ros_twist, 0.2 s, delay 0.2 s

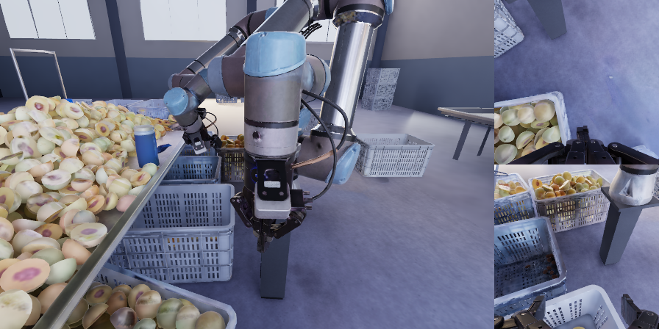R 281 47 480, -16 -64 -75, -97 24 0, 88. L 50 656 520, 1 1 -100, -89 46 -1, 0. Camera 62 991 804, 5 -92 -38, -100 -6 1

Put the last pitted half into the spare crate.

right_twist: {linear: {x: 0.000, y: 0.000, z: 0.000}, angular: {x: 0.00, y: 0.00, z: 0.00}}
right_gripper: {position: 0.088}
left_twist: {linear: {x: 0.000, y: 0.000, z: 0.000}, angular: {x: 0.00, y: 0.00, z: 0.00}}
left_gripper: {position: 0.040}
